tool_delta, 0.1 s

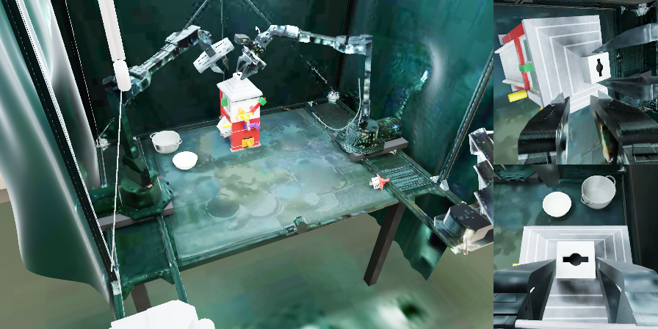R -23 616 1358, -63 72 -28, -40 1 92, 36. L -82 570 1307, 40 79 46, 80 -54 24, 20. Camera 936, 0 62 78, 100 0 0

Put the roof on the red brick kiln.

R503507495497503501464 L502500499500500501501
